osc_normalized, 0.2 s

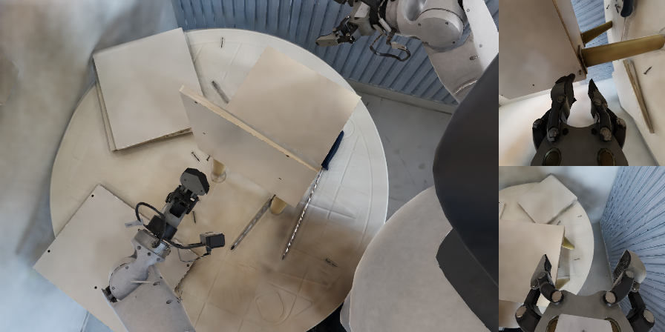R 451 -339 246, 76 24 -60, 29 -96 -1, 121. L 440 80 155, 18 -98 -1, 33 7 -94, 23. Camera 216 163 1075, 17 -18 -97, -74 -67 0

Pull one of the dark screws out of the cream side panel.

[0.000, 0.000, 0.000, 0.000, 0.000, 0.000, -1.00, 0.006, -0.031, 0.002, 0.000, 0.000, 0.000, 0.62]
